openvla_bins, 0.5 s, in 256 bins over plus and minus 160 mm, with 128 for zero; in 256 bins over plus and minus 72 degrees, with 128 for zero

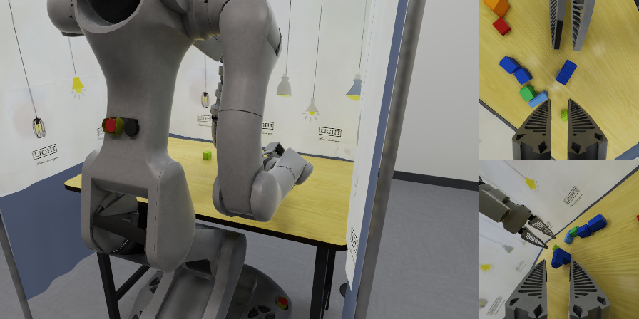R -15 7 1203, -45 -9 89, 60 71 37, 60. L -69 -63 1318, -11 90 43, -88 12 -47, 43. Camera 529, 0 -93 -38

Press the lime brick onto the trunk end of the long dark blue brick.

128 128 128 128 128 128 128 103 119 161 146 81 120 96
